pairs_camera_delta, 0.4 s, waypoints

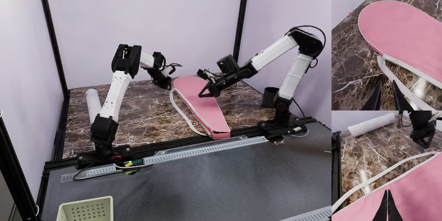R 173 -76 1177, -80 44 41, 22 -41 88, 0. L 14 -130 1397, 44 44 78, 75 31 -59, 23. Camera 618, 0 -87 -49

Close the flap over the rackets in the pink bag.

R: position x=+4 y=+5 z=+0 rotation rx=+4.8 ry=-5.0 rz=+0.5 | L: position x=+2 y=-7 z=+5 rotation rx=+2.1 ry=+0.2 rz=-0.4 grip=+1
